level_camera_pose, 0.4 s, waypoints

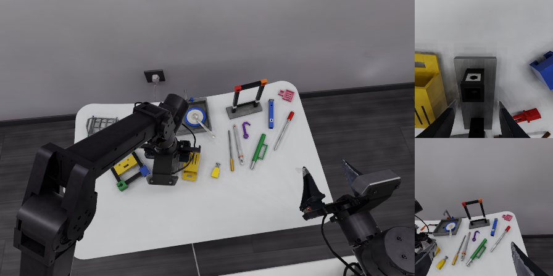R 235 514 138, -26 18 95, 95 19 23, 88. L -104 722 232, 0 100 0, -100 0 8, 47. Camera 743, 0 93 37, 100 0 0
R559629285474518595595519523088 L474681308500600500400500508047

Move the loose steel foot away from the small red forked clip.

L474682308500600500400500508047
